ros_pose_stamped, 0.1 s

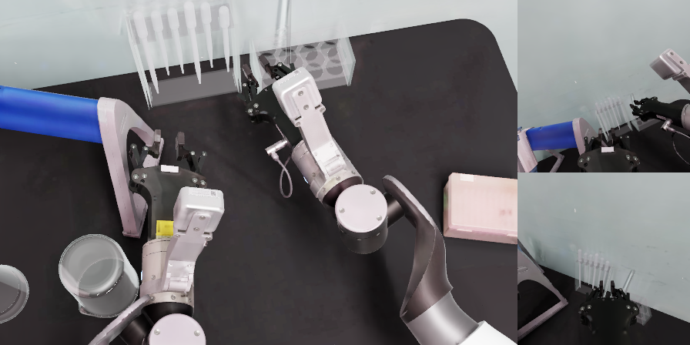R 678 -79 213, 94 34 -10, 35 -92 14, 18. L 575 48 235, 99 -9 -7, -11 -95 -30, 22. Camera 178 -4 1002, 41 -6 -91, -15 -99 0
right_pose: {position: {x: 0.6775, y: -0.0794, z: 0.2129}, orientation: {x: -0.717, y: -0.181, z: -0.669, w: 0.069}}
right_gripper: {position: 0.0182}
left_pose: {position: {x: 0.5749, y: 0.0480, z: 0.2353}, orientation: {x: -0.717, y: 0.146, z: -0.677, w: 0.073}}
left_gripper: {position: 0.0217}

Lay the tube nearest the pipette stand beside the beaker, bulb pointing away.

right_pose: {position: {x: 0.7002, y: -0.0720, z: 0.2145}, orientation: {x: -0.732, y: -0.118, z: -0.667, w: 0.082}}
right_gripper: {position: 0.0165}
left_pose: {position: {x: 0.6074, y: 0.0301, z: 0.2381}, orientation: {x: -0.735, y: 0.074, z: -0.671, w: 0.061}}
left_gripper: {position: 0.0167}
